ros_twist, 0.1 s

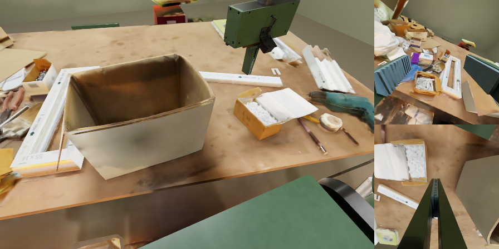R 476 -329 236, 0 -2 -100, -10 100 -2, 0. L 419 472 391, 93 -1 -36, 11 -94 31, 86. Base. Head -21 49. Camera 135 -21 493, 61 -25 -75, -36 -93 1

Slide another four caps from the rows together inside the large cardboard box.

right_twist: {linear: {x: 0.118, y: 0.209, z: 0.117}, angular: {x: -0.13, y: 0.00, z: -0.14}}
right_gripper: {position: 0.000}
left_twist: {linear: {x: 0.000, y: 0.000, z: 0.000}, angular: {x: 0.00, y: 0.00, z: 0.00}}
left_gripper: {position: 0.086}
cmd_vel: {linear: {x: 0.000, y: 0.000}, angular: {z: 0.00}}
head: {pan: 0.00, tilt: 0.00}
